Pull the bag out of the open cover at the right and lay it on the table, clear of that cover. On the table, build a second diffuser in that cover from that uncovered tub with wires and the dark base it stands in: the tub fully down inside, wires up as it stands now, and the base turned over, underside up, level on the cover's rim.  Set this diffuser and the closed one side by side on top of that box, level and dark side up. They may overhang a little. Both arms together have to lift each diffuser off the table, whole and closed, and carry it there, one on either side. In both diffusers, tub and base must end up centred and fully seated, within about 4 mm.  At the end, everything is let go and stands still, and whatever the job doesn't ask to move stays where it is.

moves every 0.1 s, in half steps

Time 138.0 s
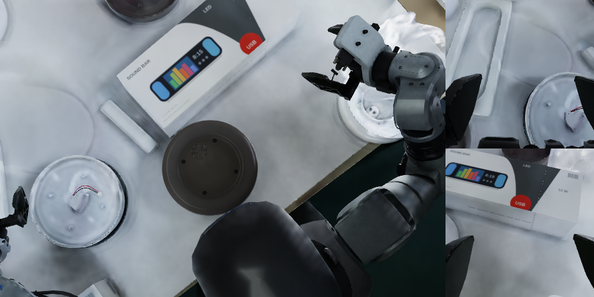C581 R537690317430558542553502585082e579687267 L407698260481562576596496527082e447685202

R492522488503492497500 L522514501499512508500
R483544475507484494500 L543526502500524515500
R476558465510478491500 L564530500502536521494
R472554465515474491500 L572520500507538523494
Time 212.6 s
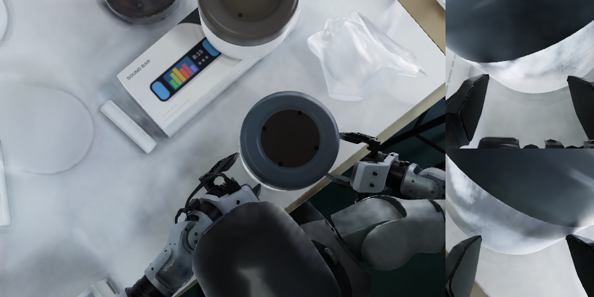C581 R548723280419546537519460590069e594662249 L511724273558547567553540426069e457698205

R491494496 L513492495502506496500
R468490483500500504500 L502488490500508496500
R443486470500504504500 L491486485500512496500
R422480463501504503500 L479476479502514495500
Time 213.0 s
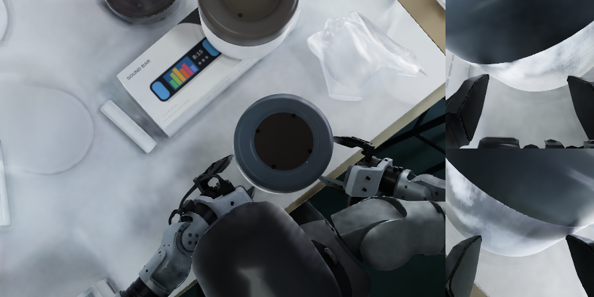C581 R544723278421546540523461589069e594661248 L507725272557549565552540424069e455696203

R414474462503502503500 L477464479504516491500
R410452466502494505500 L471442476505512489500
R408434470501488507500 L470424474504508486500
R410414490501478507500 L474404484506500487500
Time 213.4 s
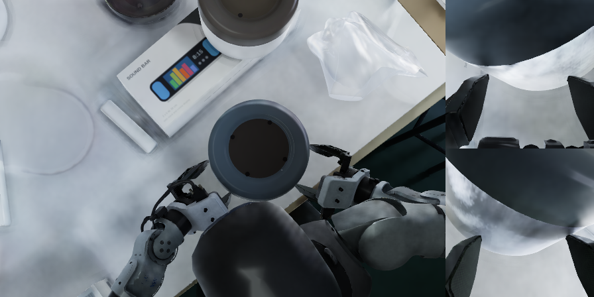C581 R532717274422547542523460589069e595658247 L496720269556551565552540424069e449688198

R414404512501474507500 L478392499508494486500
R416406535499472508500 L480394520508492486500
R413408547500472511500e486482560 L477398536508492488500
R415422552499476513500e482498564 L476418548508496488500
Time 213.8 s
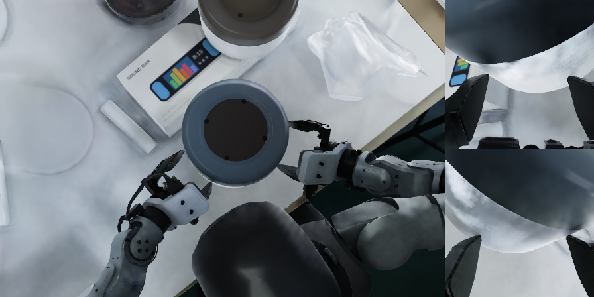C581 R522706284420549535514459590070e593653256 L487706273549549572560540431070e446681198

R419436545499478513500 L475438550507500490500
R428448529497480512500 L483458543505504489500
R428458529497484512500 L480466544504508491500
R424462532498486510500 L475470550504510491500
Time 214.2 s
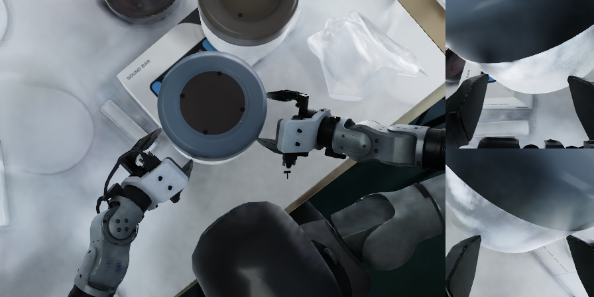C581 R513701294418549531510459591070e586651268 L478701282545549574564539435070e445680203

R434468525498488510500 L483474543504512491500
R437474522495492511500 L487476544508516493500
R434478525494494513500 L482478549508518493500
R434470521499494517500e418470540 L487476544510516493500
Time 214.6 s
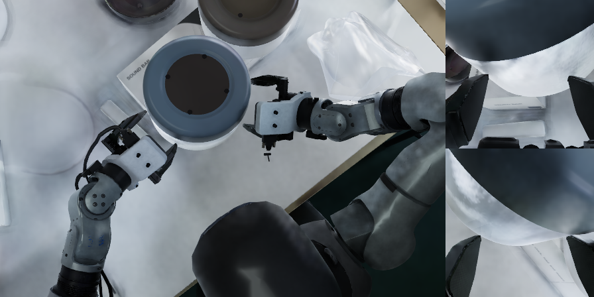C581 R508704301422555530508461592070e568640282 L473701289550549571563536431070e445681210

R419446530502498529500e475512517 L474476550512512497500
R410452530507492523500 L462486551510512498500
R407468537510490513500 L457496557505514498500
R406466539508492517500 L455496557508512497500
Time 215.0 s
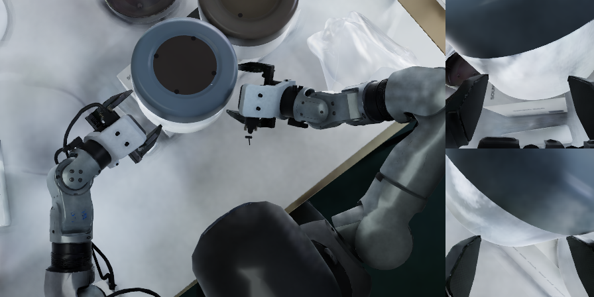C581 R502707307422553533515465592070e566645285 L466701297556547568558536427070e446682218

R421460530512488516500 L459510543507506499500
R430438524518486519500 L473506525506502501500
R444434517519486517500 L488500512
R454438510516490518500 L498490505
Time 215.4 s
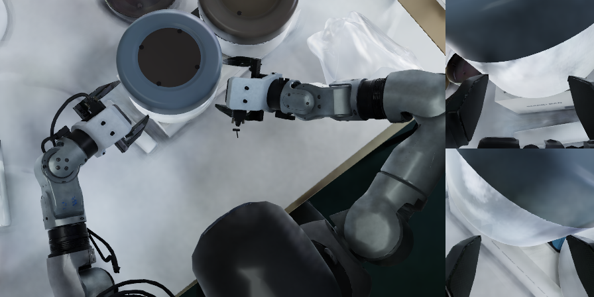C581 R497707309421552532513464592070e568652286 L461704301555546569559537428070e448683223

R463450505512492516500 L507486503
R467456501510492513500 L509484504503506497500
R467456501510492513500 L509484504503506497500
R467458501510492513500 L511484505503506497500
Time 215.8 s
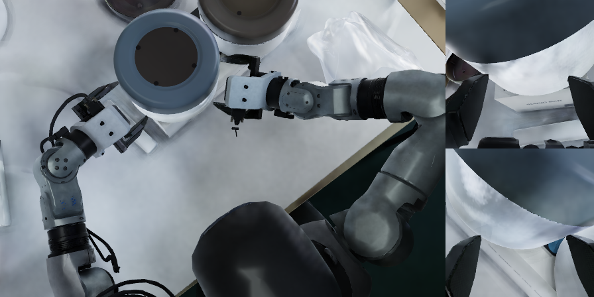C581 R496707310420551532514463592070e568653286 L461705301555547569559537428070e448683223

R468458499510492513500 L511482505505504498500
R468460499508492512500 L511482505505504498500
R468460499508492512500 L513482506505504498500
R470460498508492512500 L513482506505506498500
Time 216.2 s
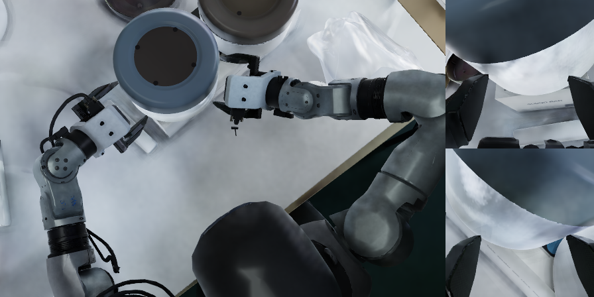C581 R496706310421551533514463592070e568653286 L461704301555547569559537428070e448683223

R469462497508492512500 L511484505505506498500
R469462497508492512500 L511484505505506498500
R470462498508492512500 L511484505505506498500
R470462498508492512500 L514484504503506499500
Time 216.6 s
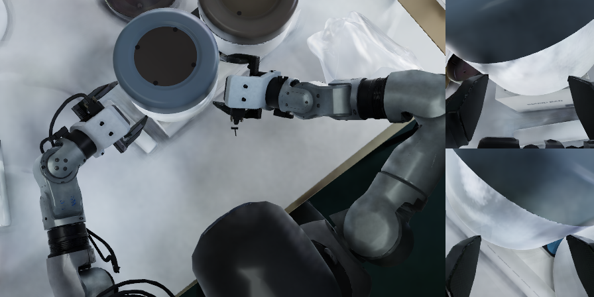C581 R496706310421551533514463592070e568653285 L461705301555546569559537428070e448683223

R470462498508492512500 L514484504503506499500
R470462498508492512500 L514482504504506500500
R469460497508492512500 L511482505505506498500
R500500500500500500500 L500500500500500500500
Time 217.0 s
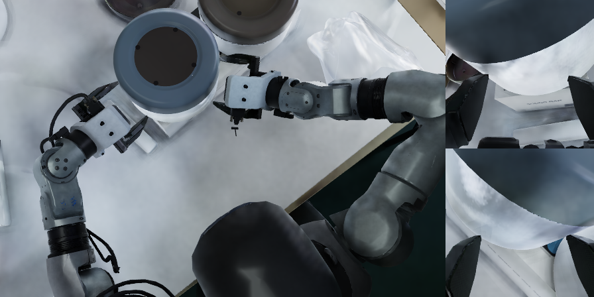C581 R496707310421552533514463592070e568653285 L461705301555547569559537428070e448683223

hold
R496494500
R489480510506500505500 L496490505
R487480510506500505500 L496490505
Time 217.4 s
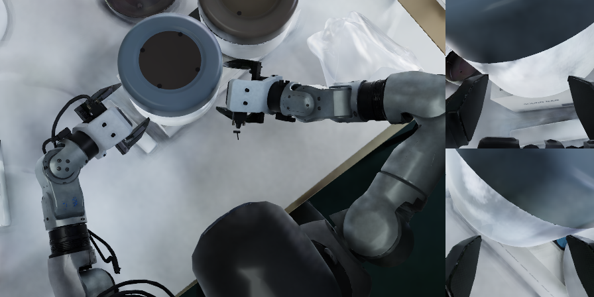C581 R497709308421554531513465593070e568653285 L461706300556547568558536427070e448683223

R487478510506500505500 L496490505
R487478510506498505500 L497492503
R489480510505498504500 L497492503
R490482509505500504500 L499494502
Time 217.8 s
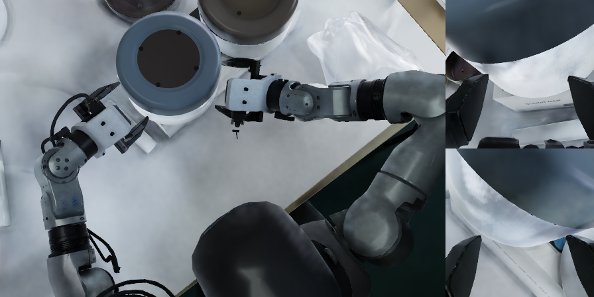C581 R497708309421553532513464593069e568653286 L461705301555547569559537428070e448683223

R493486506 L500496500
R495492502
R496496498
hold
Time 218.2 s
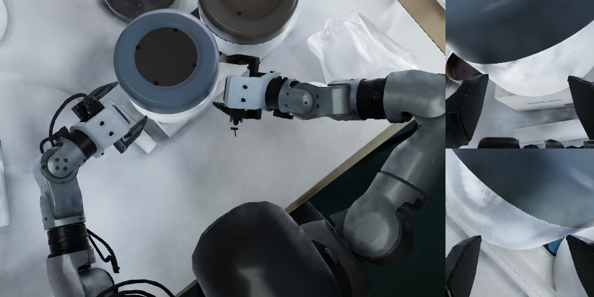C581 R496707310421552533514463592069e568653286 L460705301555547569559537428070e448683223

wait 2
R499502497 L504504500
R498504499 L504510500
R498506499 L506514501
R501508498 L505516502
R503508499 L505516502
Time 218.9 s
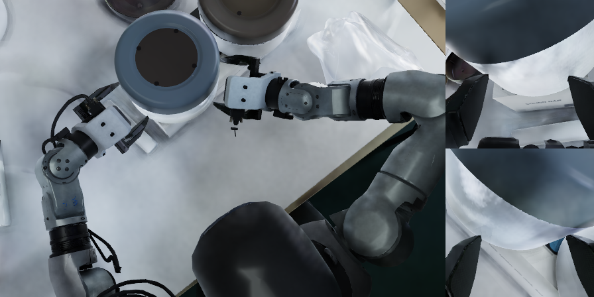C581 R497707310421552533515464592069e568653286 L461706301555546570559537428070e448683223

R502504501 L504516500
R504502502 L497514497
R508502501 L491512496
R510504502 L491510496
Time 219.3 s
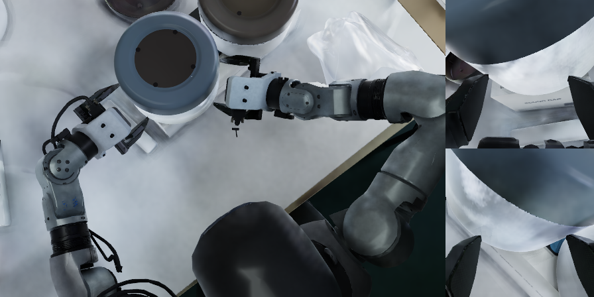C581 R496707310420551532514464592069e568654285 L461707301556546569559537428070e449684224

R515504505 L486506496
R519508506 L482506496
R524508506 L477504497
R522512505 L478504499
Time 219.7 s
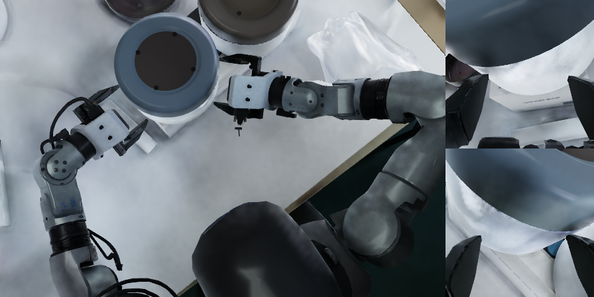C581 R497705310418548531513464592069e569653285 L460707300558545568557537427070e449684224

R521516507501502494500 L480504500499494502500
R521520507499504493500 L481506498497494501500
R522520510499504493500 L483506499497494503500
R523520508500506491500 L483508499495494502500
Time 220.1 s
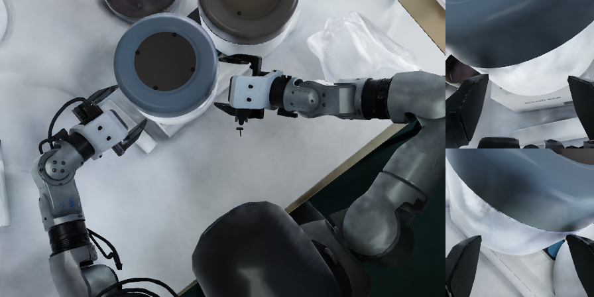C581 R497705309417548530512464592069e569653285 L460707300558545568556538426070e449684224

R522520510500506491500 L483508499495492502500
R520520509500506491500 L483508499496492500500
R518516508499506493500 L486508498497494501500
R512510508500504496500 L490506498
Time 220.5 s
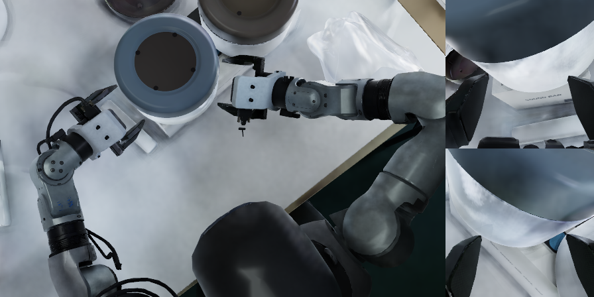C581 R498707310419550530513464592069e570653285 L459707300557546568557537427070e449684224

R508506506 L492506499
R505502504 L496504498
hold
hold
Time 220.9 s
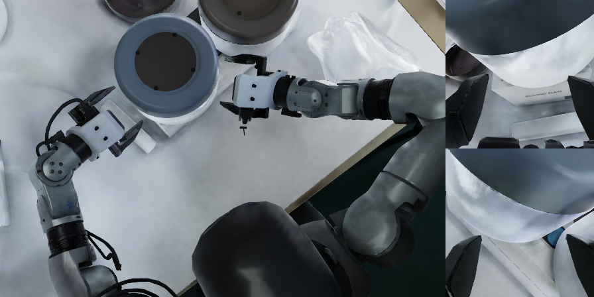C581 R499707310420551531513464592069e570653284 L458708300556546568558537427070e449684224

hold
hold
R522482490 L485484480
R546466481 L468468459
R561460466 L463460440
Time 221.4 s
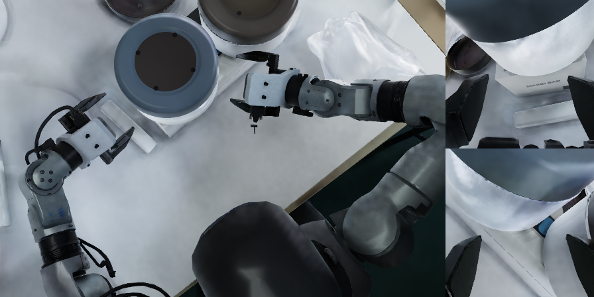C581 R505704310421551534515463592069e574649281 L454706295555548569558538428070e447682220

R553468454 L476462441
R544478456 L483468449
R535488461 L491474457
R531494466 L495482463
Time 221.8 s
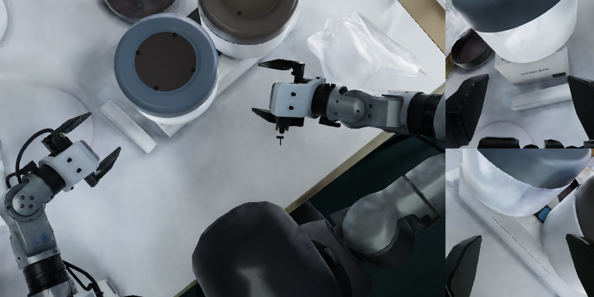C581 R514699305420550533514463592069e580643275 L450702286555548568558537427070e444680212

R527498468 L498486466
R522498475 L499486473
R517500477 L496488479
R516502483 L497492481
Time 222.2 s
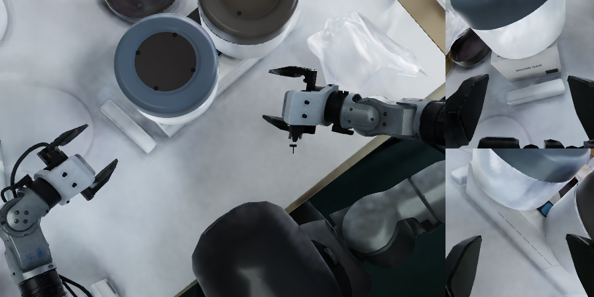C581 R517698302420550532514463592069e582640272 L449700282556547568558537427070e444679207

R514502482 L497492483
R514502484 L498494484
R514504484 L498492486
R514504484 L498494486
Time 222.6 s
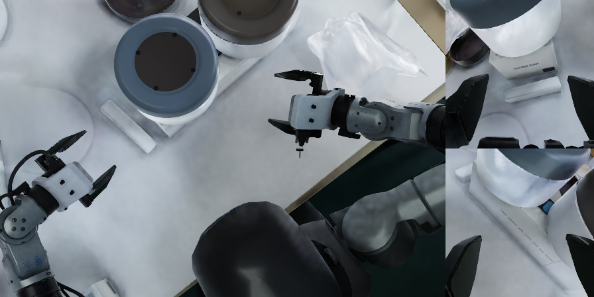C581 R519697300419550532513463592069e582639270 L449700279556547568558537427070e444679205

R509504489 L498494490
R506504492 L498496495
R503506493 L499496497
R503506493
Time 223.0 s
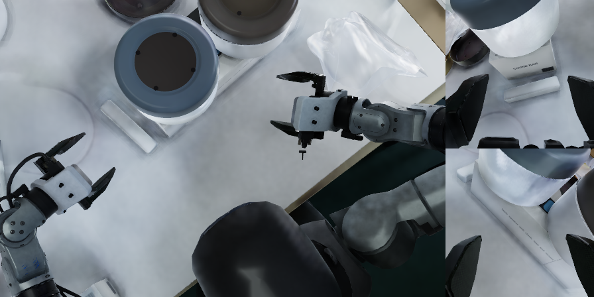C581 R520697299419550532513463592069e583638269 L448699278556547568557538427070e444678204

R502506495
R502506495
R502504496
R502502496
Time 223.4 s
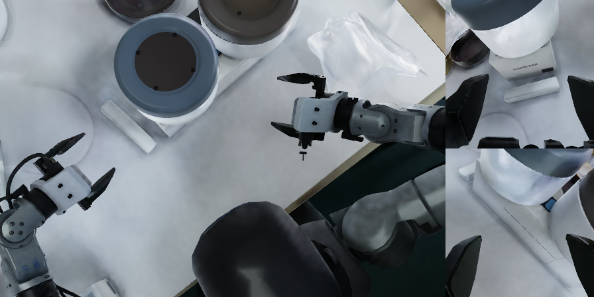C581 R521698299420550531513464592069e583638269 L448699278557546568558537427070e444678204

hold
hold
hold
hold
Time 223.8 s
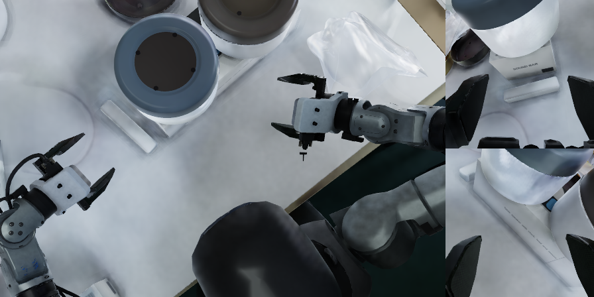C581 R521698298420551531513464592069e583638269 L448699278556546569558537427070e444678204

hold
hold
hold
hold
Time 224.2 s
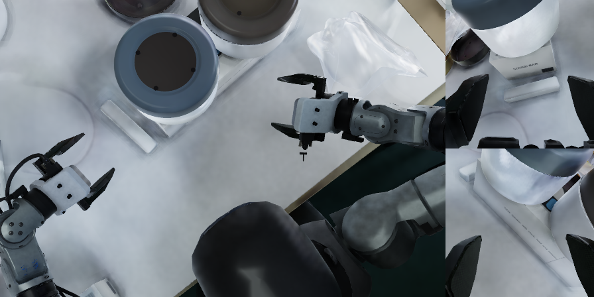C581 R521698298420551531513464592069e583638269 L448699278556546569558537427070e444678204

hold
hold
hold
hold
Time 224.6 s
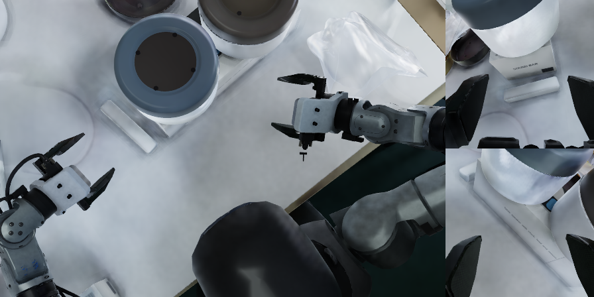C581 R521698298420551531513464592069e583638269 L448699278556546569558537427070e444678204

done
